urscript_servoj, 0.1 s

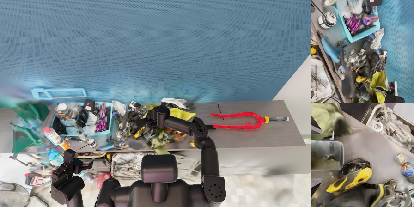R joints -83 -9 96 -69 -16 29 71, 492 63 247, -12 21 -97, 88 48 0, 71. L joints 28 24 66 -154 0 74 -87, 257 432 398, 74 -33 -59, -41 -91 0, 107. Camera -128 -3 1482, 57 2 -82, -1 -100 -3
servoj([-1.4567, -0.1485, 1.6680, -1.2090, -0.2848, 0.5060, 1.2457]) # right
rq_move(84) # right
servoj([0.4843, 0.4249, 1.1496, -2.6844, -0.0009, 1.2909, -1.5115]) # left
rq_move(0) # left

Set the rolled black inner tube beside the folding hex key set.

servoj([-1.4474, -0.1479, 1.6697, -1.2017, -0.2803, 0.4979, 1.2415]) # right
